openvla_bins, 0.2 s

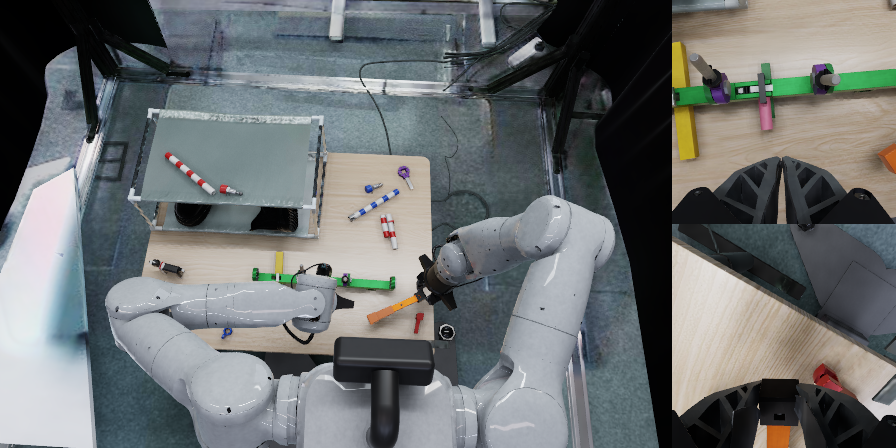R 222 183 1272, -22 47 86, 43 83 -35, 24. L -30 181 1190, 5 13 99, 99 14 -7, 0. Camera 1304, 0 -38 -92

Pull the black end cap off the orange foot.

128 128 128 128 128 128 37 144 131 130 129 138 153 49
